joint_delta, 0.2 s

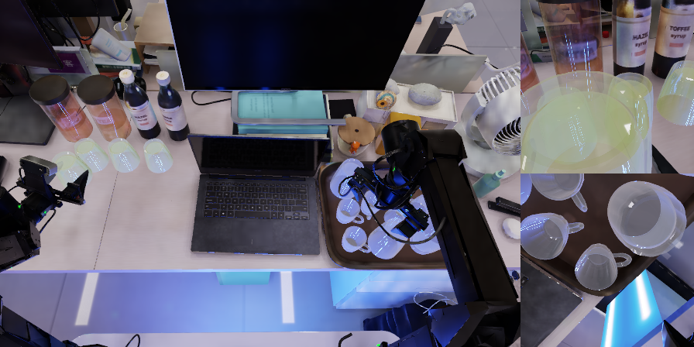R joints 0 94 93 -87 0 51, 293 -294 181, 0 -1 -100, -77 -64 0, 87. L joints 30 101 42 43 47 15, 433 404 118, 92 -32 -23, -33 -94 -1, 67. Camera -4 -29 847, 51 -3 -86, -1 -100 2

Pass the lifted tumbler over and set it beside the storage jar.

R443504491507492433501 L525550564478510503458
